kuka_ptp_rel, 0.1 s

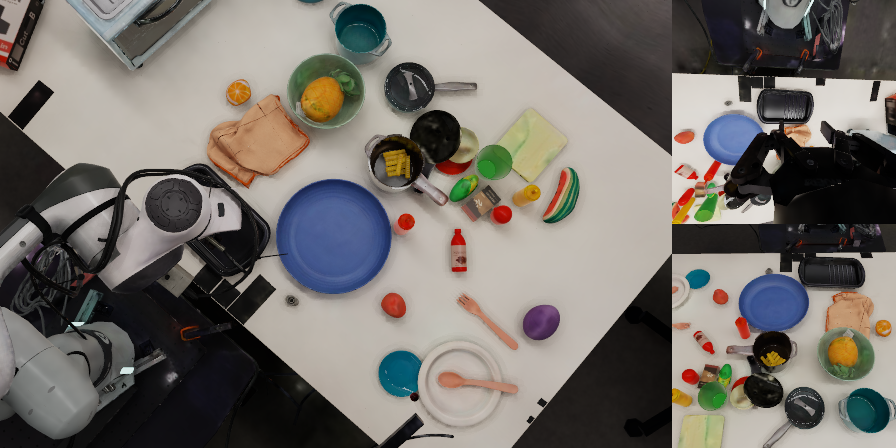R joints 0 -32 -7 -147 6 110 -10, 350 -11 289, -8 18 -98, -2 98 18, 67. Camera 415 -299 1410, 9 8 -99, 66 -75 0

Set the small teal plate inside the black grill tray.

PTP_REL {A1 -0.83, A2 0.71, A3 -0.24, A4 -0.42, A5 -1.78, A6 1.52, A7 -0.25}
GRIP(25.5)
